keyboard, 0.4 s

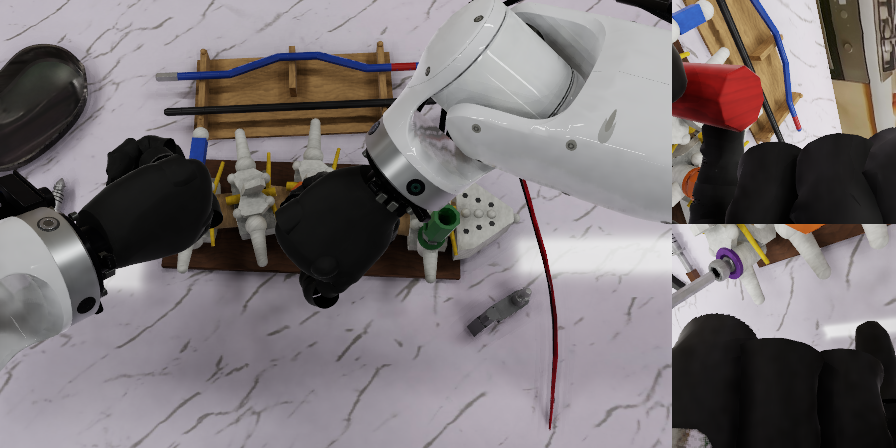R -15 577 195, 2 99 12, 91 -7 41, 42, tips -26 -113 211, -14 -165 206, -24 -125 103, -9 -127 94, 10 -120 89. L -171 518 237, -33 80 51, 88 6 47, 20, tips -3 144 194, 3 162 185, -15 136 94, 0 135 82, 16 127 79. Camera 700, -2 93 36, 100 2 0

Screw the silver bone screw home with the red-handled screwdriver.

R> z2 L> f1 x19
